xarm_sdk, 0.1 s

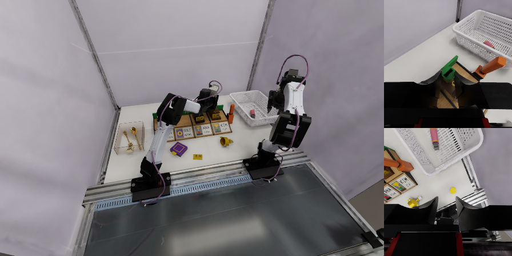R 179 -415 228, 49 -26 -83, -46 -89 0, 50. L 451 -159 138, 68 -69 -24, -71 -70 0, 32. Camera -432 176 756, 72 -14 -68, -19 -98 0
right.set_servo_cartesian([178.5, -415.2, 228.1, 179.9, -33.8, -27.6])
right.set_gripper_position(474)
left.set_servo_cartesian([450.8, -159.1, 138.1, 179.2, -76.2, -44.4])
left.set_gripper_position(305)

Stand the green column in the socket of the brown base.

right.set_servo_cartesian([178.5, -415.2, 228.0, 179.9, -33.7, -27.6])
right.set_gripper_position(479)
left.set_servo_cartesian([451.0, -158.2, 135.1, 177.9, -76.0, -42.6])
left.set_gripper_position(0)
